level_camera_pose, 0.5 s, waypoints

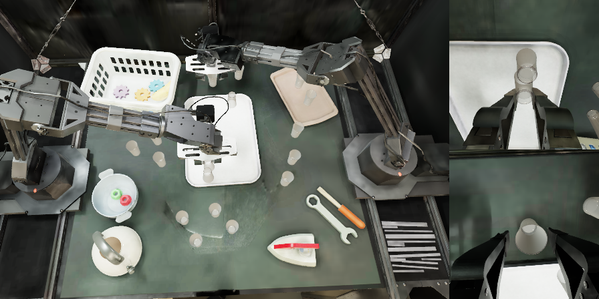R -37 802 619, -1 95 30, 100 0 4, 51. L -45 792 321, -1 99 16, -100 0 -8, 26. Camera 842, 0 91 41, 100 0 0
R491700405499595530600500504051 L489698330499599516400500492026

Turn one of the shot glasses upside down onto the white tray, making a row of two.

R491701405499595530600500504047 L489698330499599516400500492046
